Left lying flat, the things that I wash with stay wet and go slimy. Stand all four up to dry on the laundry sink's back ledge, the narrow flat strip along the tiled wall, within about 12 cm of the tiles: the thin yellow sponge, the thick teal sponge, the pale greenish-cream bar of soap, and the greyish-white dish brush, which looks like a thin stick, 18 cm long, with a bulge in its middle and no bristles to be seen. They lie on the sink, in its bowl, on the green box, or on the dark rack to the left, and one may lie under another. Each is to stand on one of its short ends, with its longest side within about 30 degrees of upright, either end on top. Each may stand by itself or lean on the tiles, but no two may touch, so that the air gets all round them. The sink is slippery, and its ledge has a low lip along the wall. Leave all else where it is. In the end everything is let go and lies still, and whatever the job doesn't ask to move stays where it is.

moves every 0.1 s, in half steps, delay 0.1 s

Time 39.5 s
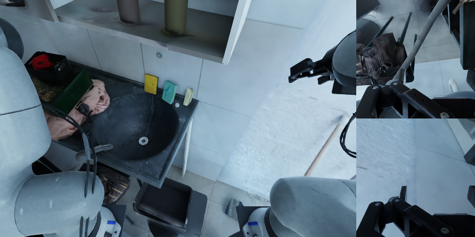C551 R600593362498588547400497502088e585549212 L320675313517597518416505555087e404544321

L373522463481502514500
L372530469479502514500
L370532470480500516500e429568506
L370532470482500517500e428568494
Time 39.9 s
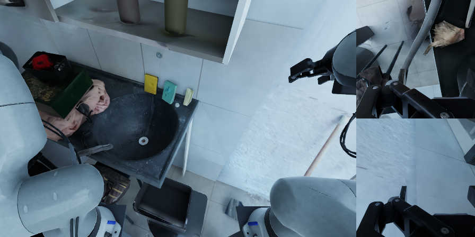C551 R600593362498588547400497502088e585549212 L294680304506600503417503555087e391557325

L374542475483500515500
L376554477483500513500
L397572487485500511500
L415576486489498509500
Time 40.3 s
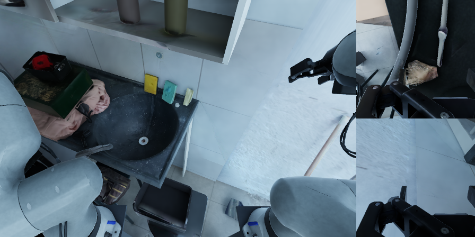C551 R600593362498588547400497502088e585549212 L269689299496599491417502556087e378572324

L447572487495498506500
L464568493498500504500e466550477
L484552495e478528482
L490538495
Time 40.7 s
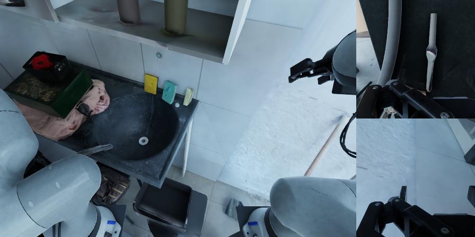C551 R600593362498588547400497502088e585549212 L260703297492599487417501555087e370586322

L496518498
L498508502
hold
hold
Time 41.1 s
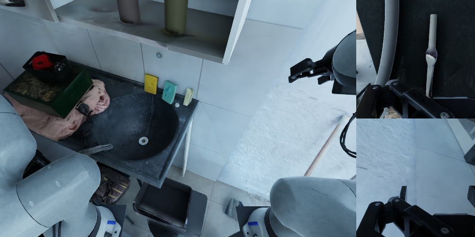C551 R600593362498588547400497502088e585549212 L259706296492599487417501555087e368589320

hold
hold
L498512500500500500460
L496522498500500500460
L490538495500498500460
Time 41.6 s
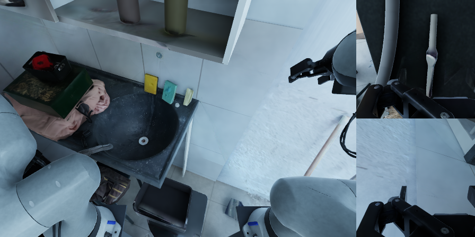C551 R600593362498588547400497502088e585549212 L259707296492599487417501555080e368589320

L488546495500498500469
L488548495500500500479
L490546495502500502489
L492538495
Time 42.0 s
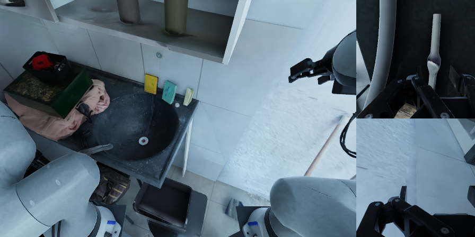C551 R600593362498588547400497502088e585549212 L258716295492599487416501555044e366596318

L494532495
L494522499
L494518499
L496510500
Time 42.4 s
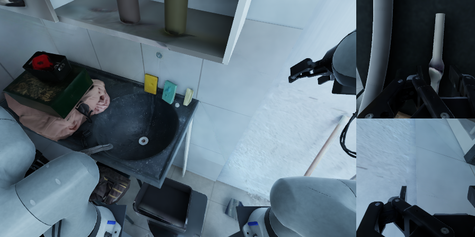C551 R600593362498588547400497502088e585549212 L257722294492599487416500555043e364600316

L498504500
hold
hold
L498500502500500500460
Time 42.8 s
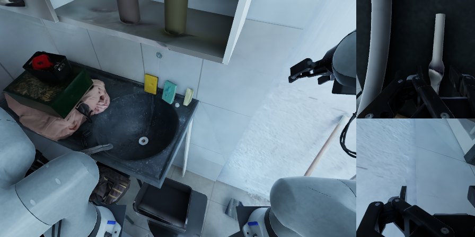C551 R600593362498588547400497502088e585549212 L257723294492599487416500555043e364601316

L498500502500500500460
L500500500500500500460
L502500498498500500469
L500500498498500500478
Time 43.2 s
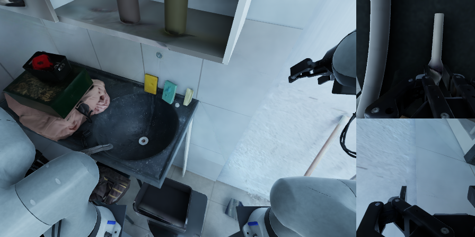C551 R600593362498588547400497502088e585549212 L256722294492599487416500555022e364601316

L500500500498500500478
L500500500500500500478
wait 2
L500478500
L502454502
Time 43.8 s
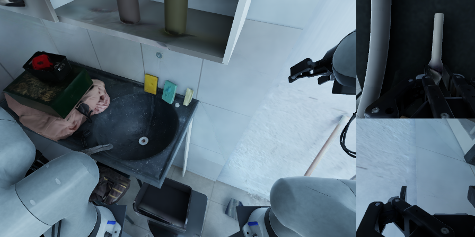C551 R600593362498588547400497502088e585549212 L256722294491599487416500555022e365599316

L514418503506502499490
L528402504510502495490
L562404503521502492490
L588412508531504489490
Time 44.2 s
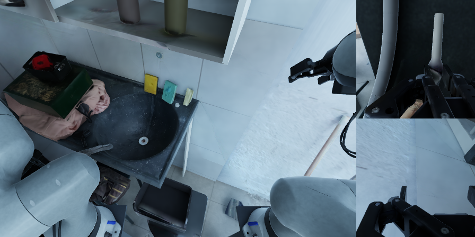C551 R600593362498588547400497502088e585549212 L259706295493600492417499555022e367586317

L615430516535506487490e536356459
L621438519535506487490e537366443
L620448525533506487490
L620454525531504487490
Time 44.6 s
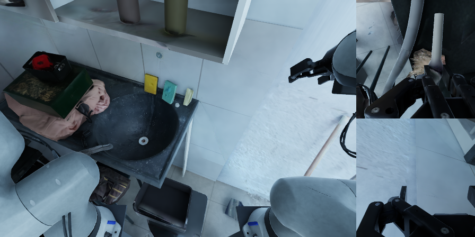C551 R600593362498588547400497502088e585549212 L282692298503599517418493557022e374561310

L621458539527504486490
L621454541525502486490e553416440
L623452543523502488490e558418433
L621452541521502488490
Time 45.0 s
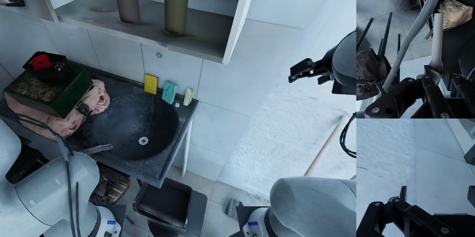C551 R600593362498588547400497502088e585549212 L306683306514592536418491556022e384544301

L618454547517502487490
L617458557517502487490
L613452556515500487490
L616450554515498487490
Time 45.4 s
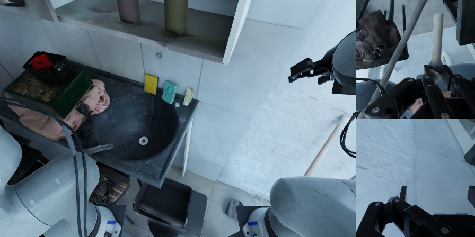C551 R600593362498588547400497502088e585549212 L330674316523585547417491556022e397532291

L613452560513498489490
L611454564513498489490
L606456568511498489490
L604454569511498489490
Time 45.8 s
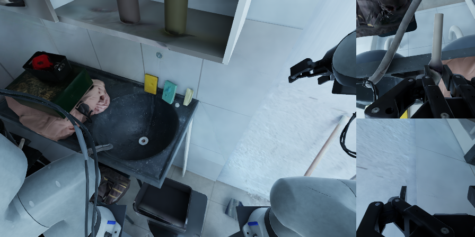C551 R600593362498588547400497502088e585549212 L353664328530577556416494554022e411524280

L602456573509498491490
L602456577509496491490
L599458581509494491490
L597460585509494491490
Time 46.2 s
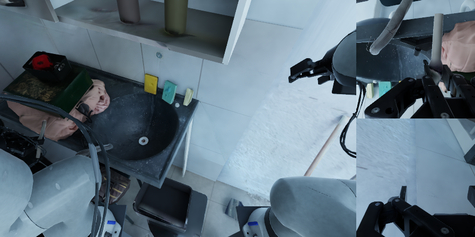C551 R600593362498588547400497502088e585549212 L375655344535570562414498552022e424521270

L593462587507494491490
L590462590507494493490
L586464596507494493490
L586468598507494493490e517498508
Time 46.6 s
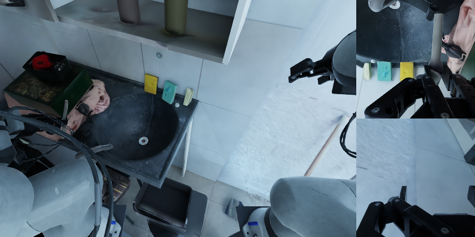C551 R600593362498588547400497502088e585549212 L394647362538564567412501548022e431521265

L579472603505494492490
L575476607505492492490
L571482611507492493490
L568486612507492493490
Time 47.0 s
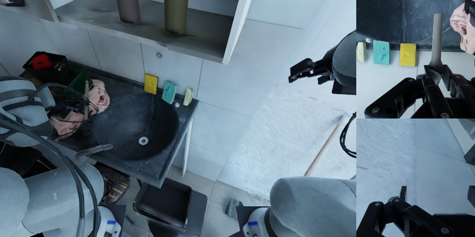C551 R600593362498588547400497502088e585549212 L411640384539558572411506544021e432521270

L564494618507492495490
L559500622507492495490
L553510623506492497490
L547514623506492497490
